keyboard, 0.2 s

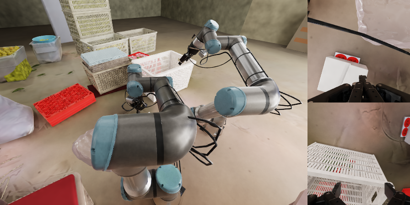R 220 426 980, -38 86 33, -65 0 -76, 87. L -97 629 656, 0 100 -1, -91 0 42, 0. Camera 846, 1 64 77, 100 -1 0

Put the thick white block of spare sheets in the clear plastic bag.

L> d5 f9 w4 e2 z40
